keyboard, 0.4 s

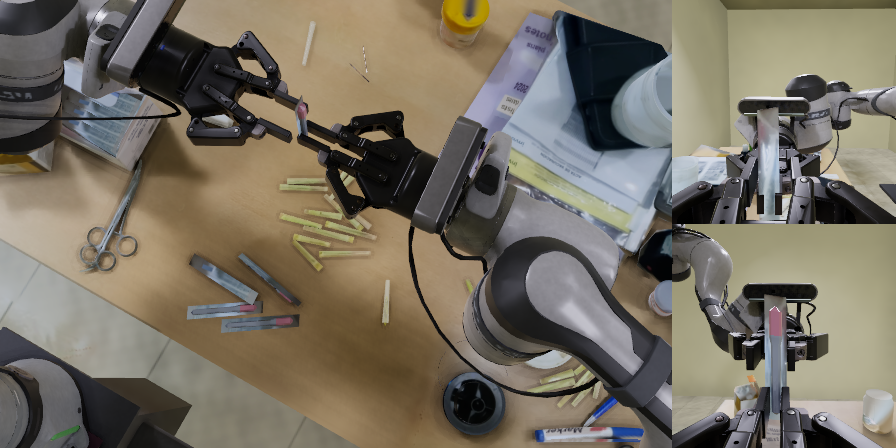R -26 805 264, -90 -1 44, 44 1 90, 12. L -51 770 271, 89 -4 -46, -46 -1 -89, 31. Camera 1095, 0 98 20, 100 0 0

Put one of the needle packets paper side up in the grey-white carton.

R> x12 L> x31
